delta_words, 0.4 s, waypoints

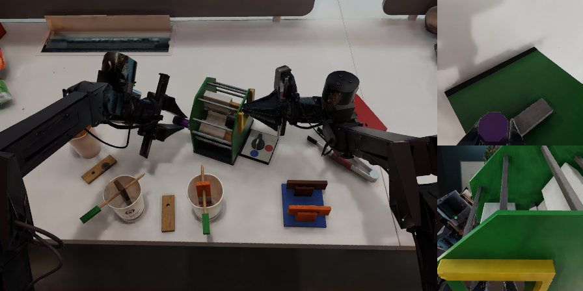R 39 591 502, -100 0 6, 0 100 -1, 10. L -104 627 500, 60 72 35, 31 -61 73, 18. Camera 711, -3 82 57, 100 4 0

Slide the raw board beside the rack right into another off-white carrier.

R right 26 up 24 near 31 tipaway 4 cw 3 tipright 5 open 6 L close 13
